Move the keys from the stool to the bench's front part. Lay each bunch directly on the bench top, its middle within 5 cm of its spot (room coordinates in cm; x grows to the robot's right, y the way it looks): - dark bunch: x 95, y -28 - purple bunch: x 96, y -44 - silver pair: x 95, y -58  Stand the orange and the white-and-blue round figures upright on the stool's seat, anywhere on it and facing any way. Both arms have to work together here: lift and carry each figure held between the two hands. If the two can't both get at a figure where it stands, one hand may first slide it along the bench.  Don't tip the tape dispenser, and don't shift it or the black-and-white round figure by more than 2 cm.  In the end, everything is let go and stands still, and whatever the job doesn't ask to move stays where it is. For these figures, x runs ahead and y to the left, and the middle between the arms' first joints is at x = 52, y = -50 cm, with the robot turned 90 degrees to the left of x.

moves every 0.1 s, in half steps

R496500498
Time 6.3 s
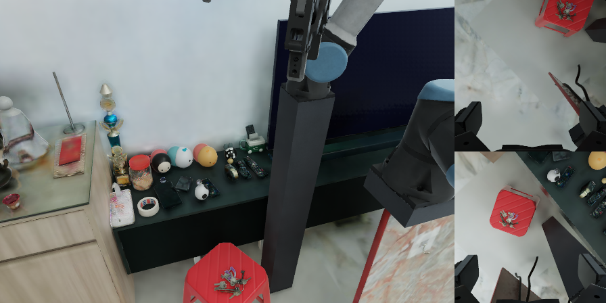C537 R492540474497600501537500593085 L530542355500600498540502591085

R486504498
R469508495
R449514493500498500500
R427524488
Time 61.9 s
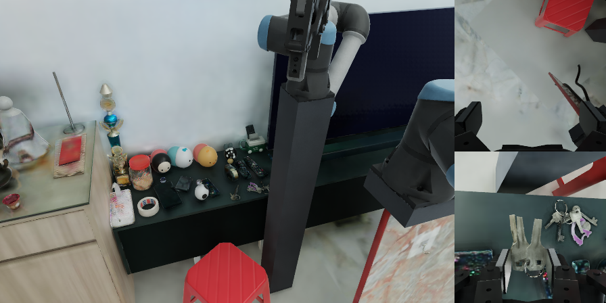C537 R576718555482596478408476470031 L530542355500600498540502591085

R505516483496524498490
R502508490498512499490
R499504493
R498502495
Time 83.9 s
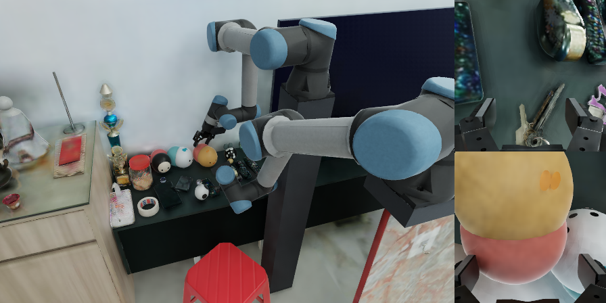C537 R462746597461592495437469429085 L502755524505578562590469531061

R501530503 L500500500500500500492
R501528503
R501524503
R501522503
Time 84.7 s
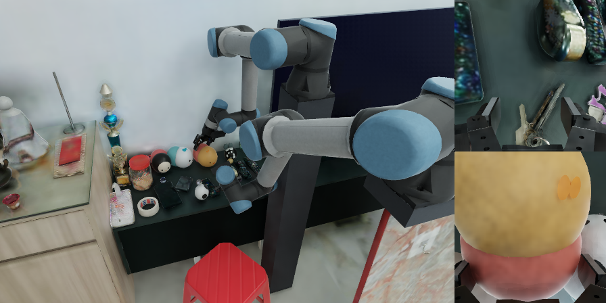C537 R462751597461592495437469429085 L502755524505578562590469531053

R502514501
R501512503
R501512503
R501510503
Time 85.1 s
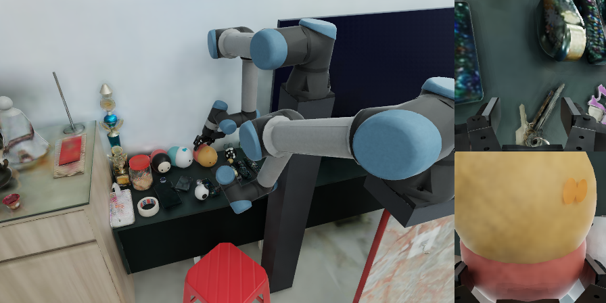C537 R462753597461592495437469429085 L502755524505578562590469531053

R502508501
R502508501 L500500500500500500492
R502508501 L500500500500500500492
R502508501 L500500500500500500492
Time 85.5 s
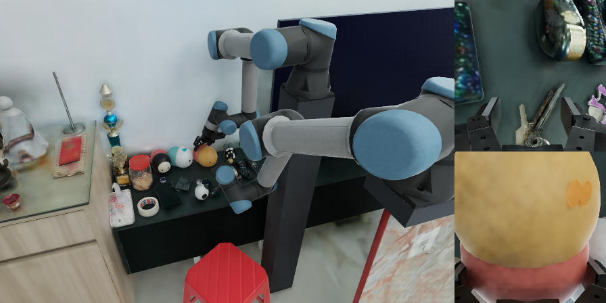C537 R462754597461592495437469429085 L502755524505578562590469531051

R501508503
R501510503
R501510503
R499510502 L500500500500500500492
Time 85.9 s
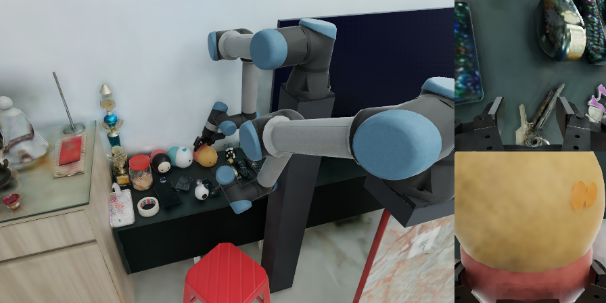C537 R462755597461592495437469429085 L502755524505578562590469531046

R500510500 L500500500500500500492
R500506500 L500500500500500500492
R502504501
hold
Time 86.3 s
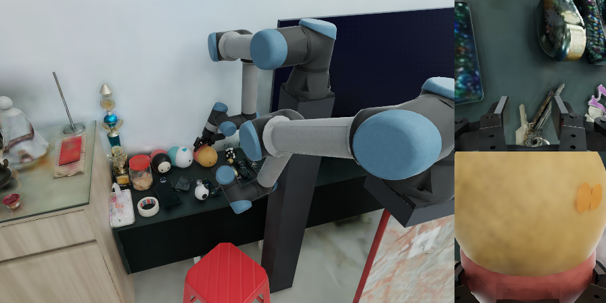C537 R462756597461592495437469429085 L502755524505578562590469531038

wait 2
R509502493500506491500
R518502484499510482500
R526502474499516473500
R522500479500514476500
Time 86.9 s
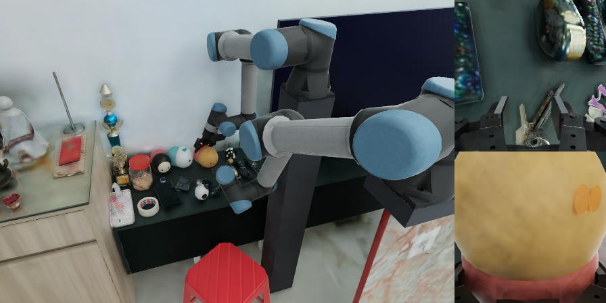C537 R464757595466594495432472432085 L502755524505578562590469531038

R524498475500518470500
R523498473499520462500
R519496476500518465500
R520496474499520462500
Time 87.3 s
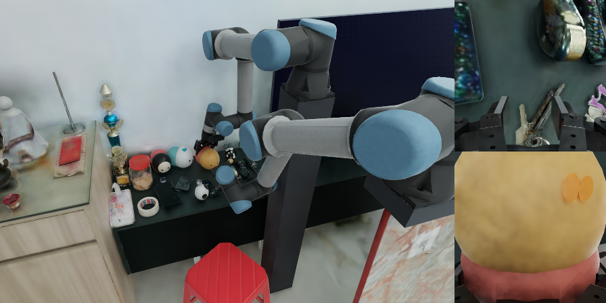C537 R467757592480598497424482437085 L502755524505578562590469531038

R520494469500520461500
R520494469501520463500
R519494467501518468500
R518494464503516473500
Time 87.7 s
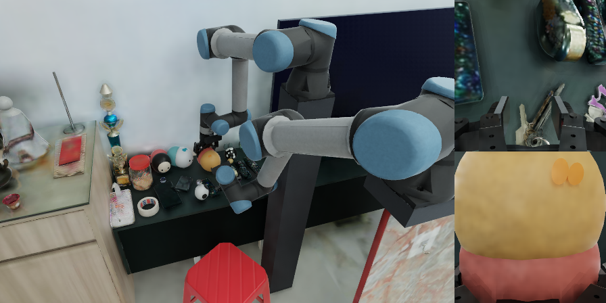C537 R470757587494600497418494444085 L502755524505578562590469531038

R519494462503514477500
R514494469503510482500
R514494467503508488500
R512492466503506493500
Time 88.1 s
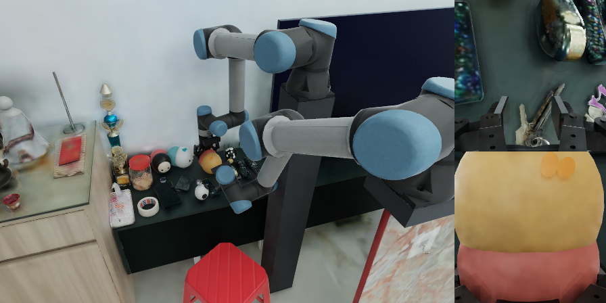C537 R473758583502600498415501448085 L502755524505578562590469531038

R514492463502504494500
R512492468
R512492468
R512494466499500497500
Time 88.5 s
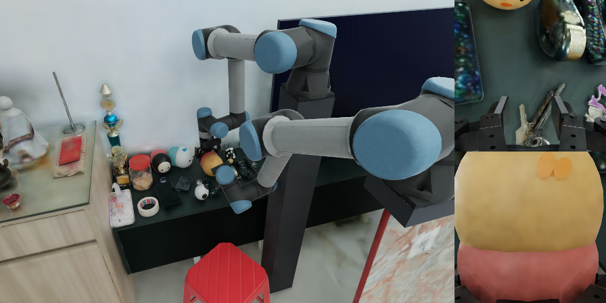C537 R475758578504600498414503449085 L502755524505578562590469531038

R513494464496500498500
R511494470494498498500
R514494469493498497500
R514494467492498494500
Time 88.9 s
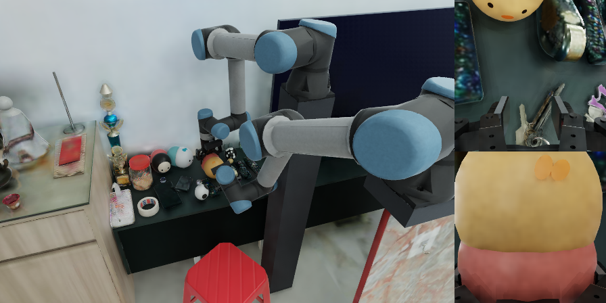C537 R477758574506600496414503449085 L502755524505578562590469531038

R516494463490496493500
R514494469490496493500
R514494467490496493500
R514494467489496491500
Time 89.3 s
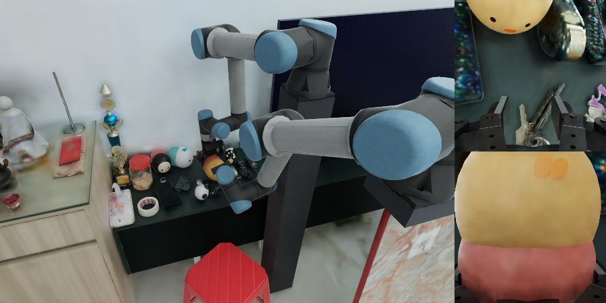C537 R479758569509599492415503447085 L502755524505578562590469531038

R515494465489496491500
R514496467489496491500
R514496469491496492500
R513496471491498490500
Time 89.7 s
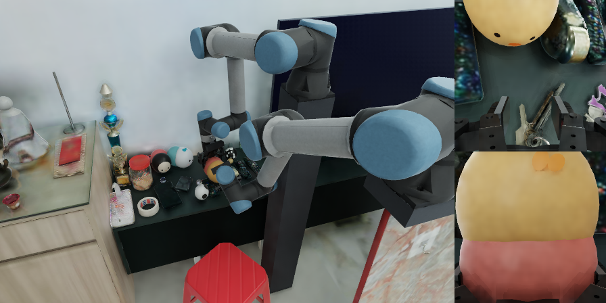C537 R481758565513598487416504446085 L502755524505578562590469531038

R512496472493498491500
R511496474495498491500
R510494478495498491500
R509494480494498493500
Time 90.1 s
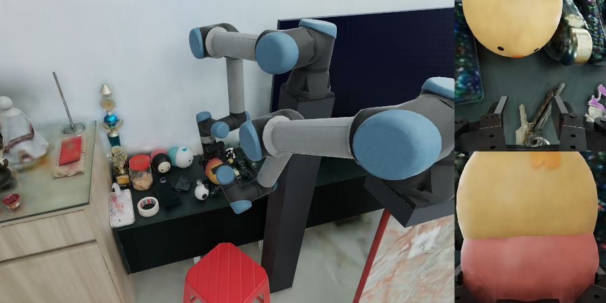C537 R483758562516597485416505445085 L502755524505578562590469531038

R507494483496498494500
R506494485496498494500
R506496487498498495500
R505496489
